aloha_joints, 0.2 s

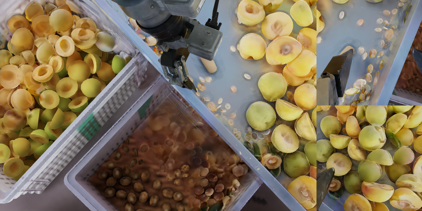R joints -57 -48 7 128 124 -18 -2, 422 -331 159, 55 15 -82, 27 -96 1, 101. L joints 119 64 -77 -98 -86 25 34, 454 -38 103, 1 -49 -87, -100 -3 0, 69. Camera 207 -72 767, 23 11 -97, 45 -90 0
[2.068, 1.111, -1.343, -1.717, -1.495, 0.435, 0.595, 0.68, -0.994, -0.830, 0.128, 2.232, 2.162, -0.317, -0.039, 1.00]

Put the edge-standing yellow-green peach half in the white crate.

[2.098, 1.197, -1.357, -1.644, -1.520, 0.413, 0.603, 0.62, -0.994, -0.830, 0.128, 2.232, 2.162, -0.317, -0.039, 1.00]
